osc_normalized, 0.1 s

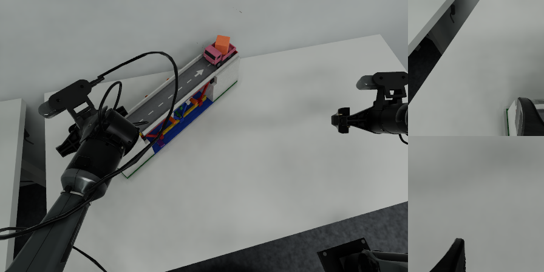R 310 -379 166, 48 -7 -87, -20 -98 -3, 99. L 422 227 212, 55 39 -74, 49 -87 -10, 22. Camera 98 54 740, 41 -11 -90, -26 -97 0

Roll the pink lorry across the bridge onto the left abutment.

[0.080, 0.033, 0.023, 0.001, -0.027, 0.048, -0.99, -0.051, 0.078, -0.009, -0.012, 0.041, -0.017, 0.56]
